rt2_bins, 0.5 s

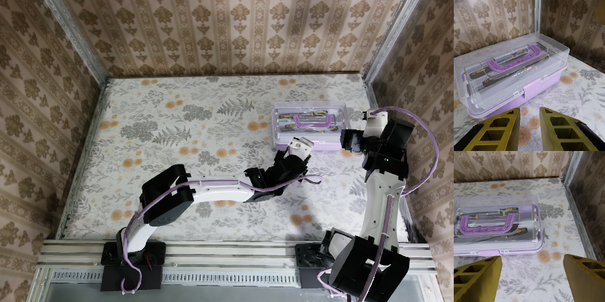R 319 -389 214, 81 -2 -59, -3 -100 -1, 61. L 288 -224 158, 77 -53 -35, -57 -82 -1, 17. Camera -150 -38 954, 48 5 -87, 2 -100 -5

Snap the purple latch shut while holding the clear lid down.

1 128 128 128 128 128 128 86 128 128 128 128 128 128 206
